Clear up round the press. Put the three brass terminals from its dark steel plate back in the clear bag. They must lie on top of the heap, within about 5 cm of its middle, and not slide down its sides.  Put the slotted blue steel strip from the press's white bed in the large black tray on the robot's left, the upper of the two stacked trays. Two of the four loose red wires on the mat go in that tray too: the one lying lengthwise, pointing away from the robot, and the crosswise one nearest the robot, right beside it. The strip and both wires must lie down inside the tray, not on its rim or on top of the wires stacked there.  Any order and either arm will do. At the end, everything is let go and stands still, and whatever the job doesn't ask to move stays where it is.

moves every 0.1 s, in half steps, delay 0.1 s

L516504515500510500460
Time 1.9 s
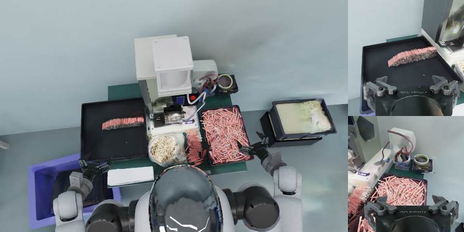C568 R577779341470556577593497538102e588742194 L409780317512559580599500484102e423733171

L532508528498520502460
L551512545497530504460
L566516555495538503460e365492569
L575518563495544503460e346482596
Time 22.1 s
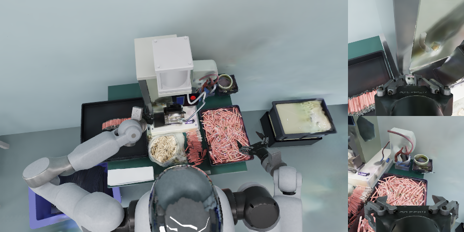C568 R577779341470556577593497538102e588742194 L462795373517579559597497476020e374725278

hold
L511500480500504500490
L523500457500506500490
L538502429500512502490
L551502413500516502490e492492489
L556502404500522500490e488486486
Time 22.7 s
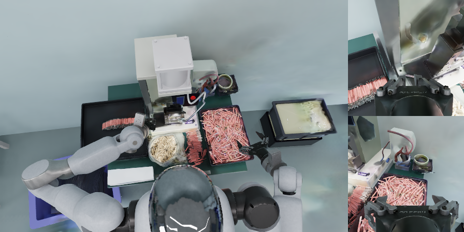C568 R577779341470556577593497538102e588742194 L466794366519579559596497472020e373725276

L554498405500530500490
L554500405500538502490
L554502404500544502490
L547508412500542502490
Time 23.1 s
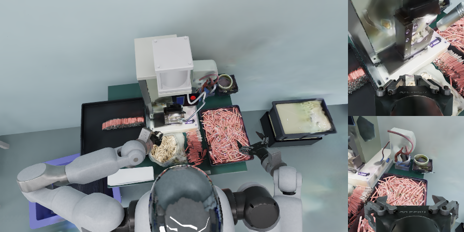C568 R577779341470556577593497538102e588742194 L478794345532578553586499449020e370721273

L539514425499538504490
L521532457500522502490e499486508
L507546485500506500490e504494515
L496542497
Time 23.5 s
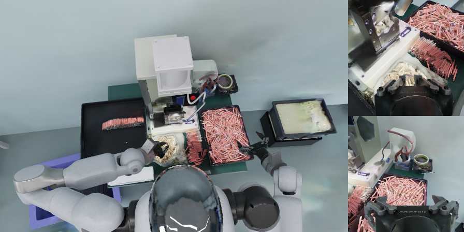C568 R577779341470556577593497538102e588742194 L485799333542578546574500432020e369719271

L498526498
L500514498498500500514
L500508498498500500511e501488516
L502504498500500500508e501486516
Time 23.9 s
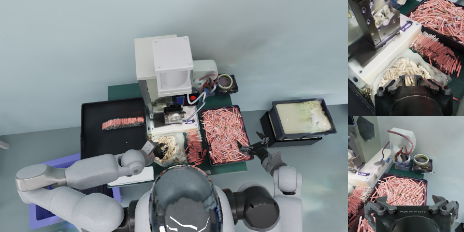C568 R577779341470556577593497538102e588742194 L485803333542579545574500433024e369719272

hold
hold
hold
hold
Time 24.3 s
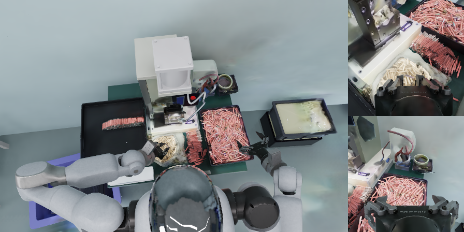C568 R577779341470556577593497538102e588742194 L485803333542579546574500433029e369717274

hold
hold
hold
hold
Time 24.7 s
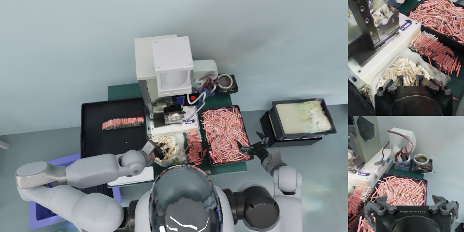C568 R577779341470556577593497538102e589743194 L485803333542579545574500433029e369717274

hold
R483508507500490500460 L495474503
R465514515498478500460 L491448505
R447524526498466498460e592496558 L455444515
R434532532498458498462e609494579 L423454522
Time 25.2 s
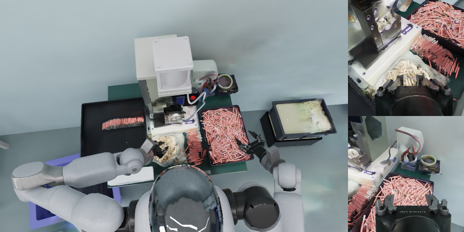C568 R572781343462557573588497548067e596743199 L483797333542579545574500432029e367713271

R426538532496452497474 L399470524500500502511
R423536536498450498487 L397478520500500500511
R425534538498450498500 L389484512500496502507
R425532536496450497500 L390486504
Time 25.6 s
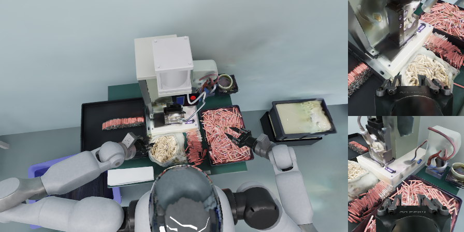C568 R555788349440558555566497575036e616743220 L463791337542579544573499431038e361701254

R427526539496450497500 L393486499
R426522541498450498500e544496663 L391486496
R428518543498450498500e516506663 L389486496
R428514541499450496500 L389486498
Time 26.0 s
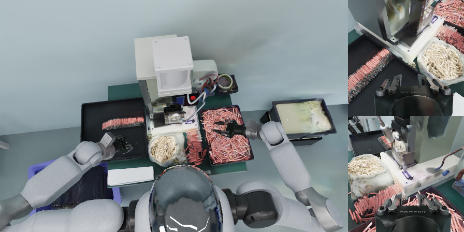C568 R539793355425560528533498594036e626744251 L442789335542579544573499432039e361692235

R428510545501450496500 L389486498
R424506546498452498500 L387486498
R430510541498462500500 L389488498
R438514534500470500500 L391488498e510466473
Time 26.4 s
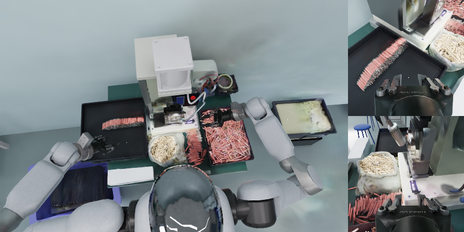C568 R526795361421562501501499600036e620749279 L423786334542579544573499432039e362687224

R455528517498482500500e471494566 L411490498e507470485
R464532508500492500500e490488539 L432496495
R488526502 L466498496
R496508501 L486498500
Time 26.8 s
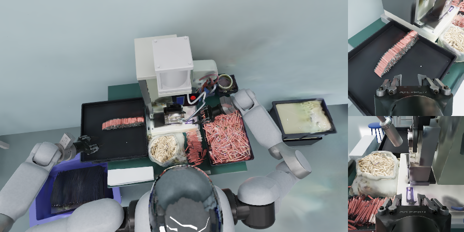C568 R515800365422562489486499599036e612750293 L405784334541579545574500432039e364682220

hold
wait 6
R498506502
R495512505
R491512503
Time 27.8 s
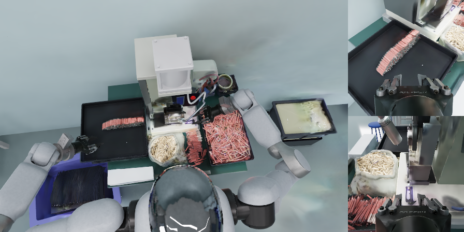C568 R514802365422562489485499599036e612750294 L404784333541579545574500433039e364682219

R492510501e507486509
R494510499e511482510
R502512498
R500506498
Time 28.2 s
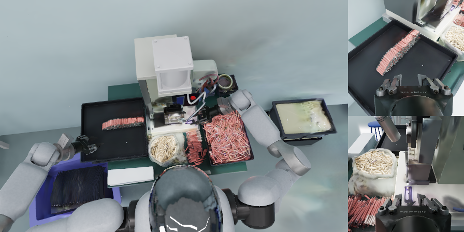C568 R513804366422562489485499599036e612748296 L404784333541579545574500433039e364682219

hold
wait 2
R500504500498502500500
R500506500
R500504498
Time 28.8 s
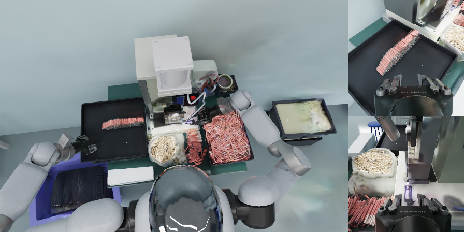C568 R513804366422562489486499599036e612748296 L404784333541579545574500433039e364682219

R500504498
R502504498
R502504498
R502504498
R500504498
R500504498
R502504498
R502504498498500500464
R500504498498500500464
R500504498500500500476
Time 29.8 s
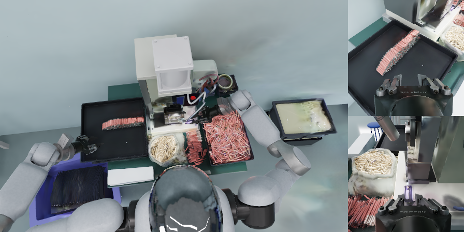C568 R513804366422561489486500599025e612748296 L404784333541579545574500433039e364682219

R502504498500500500476
R502504498500500500476
R504492499
R506480499
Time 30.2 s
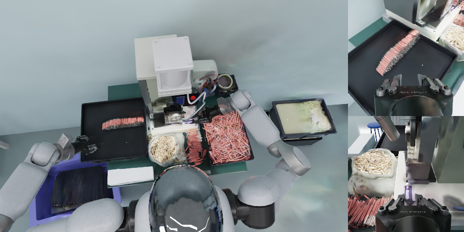C568 R513804366422561489486500599025e612748296 L404784333541579545574500433039e364682219

R514466500
R520458503
R513470506e519474509
R501484504e511482510
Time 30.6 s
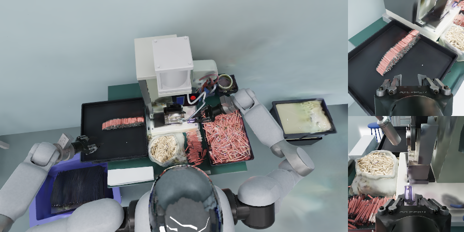C568 R516800366422562489487501599025e615746295 L404784333541579545574500433039e364682219

R498492500
R498492502
R498492502
R498492502
R498494500
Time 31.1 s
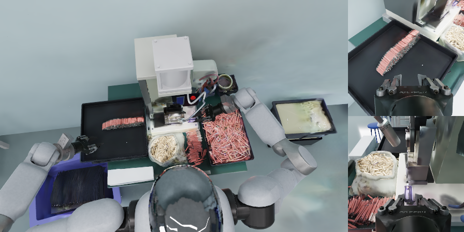C568 R516799366422562489487500599025e616744296 L404784333541579545574500433039e364682219

R498494500
hold
hold
hold
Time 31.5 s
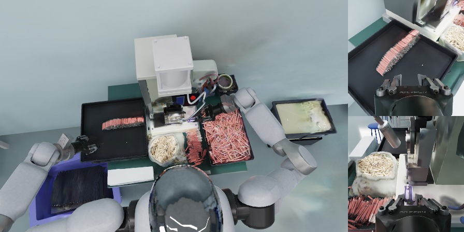C568 R516798366422561489486500599025e617744295 L404784333541579545574500433039e364682219

hold
R512498478500508500490
R526494456500514500490
R527498419498522498490
R519494398498530498490
R475496393498526500490
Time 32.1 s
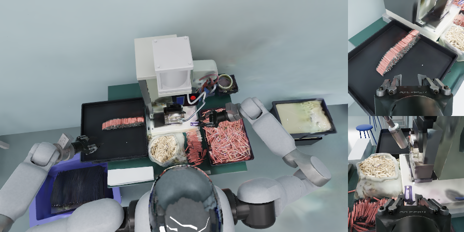C568 R520797360421561499498499600025e624740285 L404784333541579545574500433039e364682219

R435496404498520500490
R402494429498512502490
R392494454500506502490
R384494469502504502490
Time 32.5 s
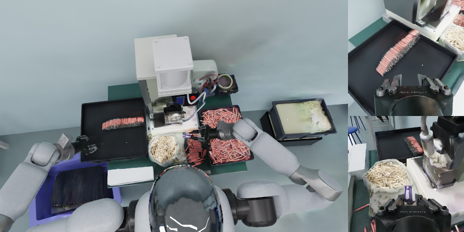C568 R507796342423562513516500599025e629739271 L404784333541579545574500433039e364682219

R385494475500504502490
R384494479500504502490
R384496479502504502490
R384494479502504502490
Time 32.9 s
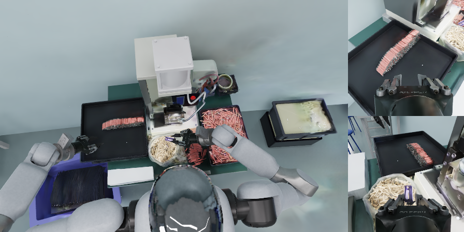C568 R485796338424563516521500598025e617753277 L404784333541579545574500433039e364682219

R384496477500504502490
R390500480500502498490
R392506478501502496490e439476628
R392504480502502498490
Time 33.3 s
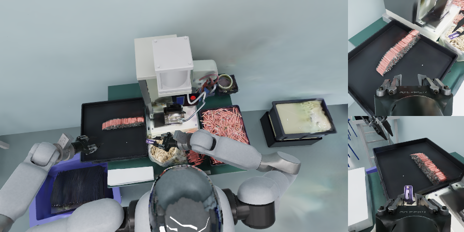C568 R461795334424562519526501597025e605754295 L404784333541579545574500433039e364682219

R390504480502502498490
R398514489e405510559
R407522499502502500490
R429536513
